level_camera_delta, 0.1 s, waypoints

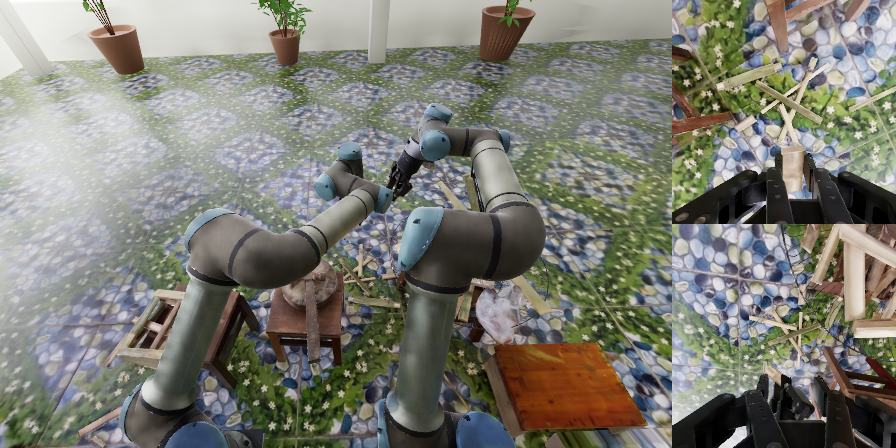R 174 717 816, -36 93 -5, 14 0 -99, 50. L 59 841 809, 10 100 1, -88 8 47, 25. Camera 1150, -2 73 69, 100 3 0

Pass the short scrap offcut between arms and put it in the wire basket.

R500500500500501500501 L537443500514573488475
